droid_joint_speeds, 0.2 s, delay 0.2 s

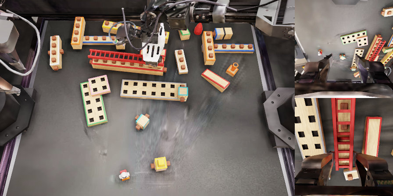R joints -22 32 -12 0 71 -14, 183 -19 68, -2 0 -100, 99 -12 -2, 31. L joints -9 -47 32 4 85 -12, -8 288 281, 0 -31 -95, 100 1 0, 50. Camera -254 2 729, 41 0 -91, 1 -100 0

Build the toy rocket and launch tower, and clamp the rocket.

[0.00, 0.01, 0.01, 0.00, -0.03, 0.00, 1.00, 0.00, 0.00, 0.00, 0.00, 0.00, 0.00, 0.27]
